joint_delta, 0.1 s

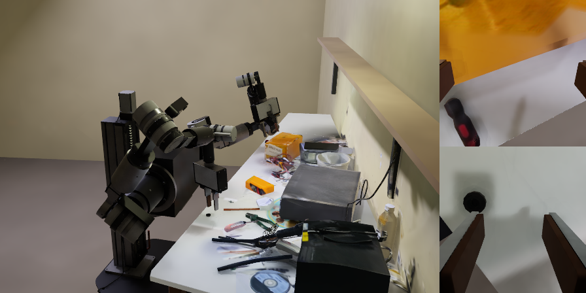R joints 54 80 -14 -105 138 76 26, 318 -192 59, 7 1 -100, 83 -55 5, 34. L joints -17 44 -51 -111 -116 136 -35, 419 540 128, 28 -1 -96, -64 -74 -18, 74. Torso joints 237. Base. Head 1 43. Camera 759 -1688 866, -25 91 -34, 96 27 0

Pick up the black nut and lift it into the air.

R485536512508527494530501
